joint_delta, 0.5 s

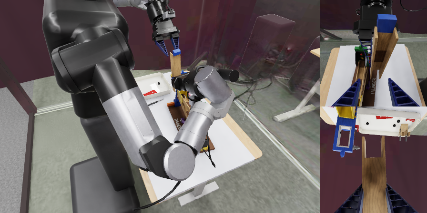R joints -20 -48 15 -118 -99 66 29, 297 -32 324, 3 84 -54, -100 -2 -9, 34. L joints -37 71 -25 -122 116 55 138, 306 43 400, 0 -86 -51, -100 1 0, 45. Camera -19 -605 821, 26 64 -72, 92 -38 0

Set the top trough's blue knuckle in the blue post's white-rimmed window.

R473532504522494509541466 L506491512500491510494501
